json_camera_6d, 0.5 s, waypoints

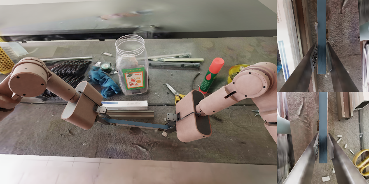R 127 148 521, -32 51 80, 14 -81 57, 18. L -137 125 553, 42 57 71, -14 81 -57, 18. Camera 573, -5 -59 -80
{"right": {"position": [0.127, 0.148, 0.521], "rotation": [-0.936, -0.298, -0.188, 0.141, -0.806, 0.574], "gripper": 0.018}, "left": {"position": [-0.137, 0.125, 0.553], "rotation": [0.898, -0.141, -0.416, -0.139, 0.807, -0.574], "gripper": 0.018}}

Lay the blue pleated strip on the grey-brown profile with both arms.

{"right": {"position": [0.027, 0.116, 0.546], "rotation": [-0.943, -0.230, -0.241, 0.048, -0.810, 0.585], "gripper": 0.004}, "left": {"position": [-0.240, 0.115, 0.567], "rotation": [0.907, -0.213, -0.364, -0.044, 0.810, -0.584], "gripper": 0.004}}
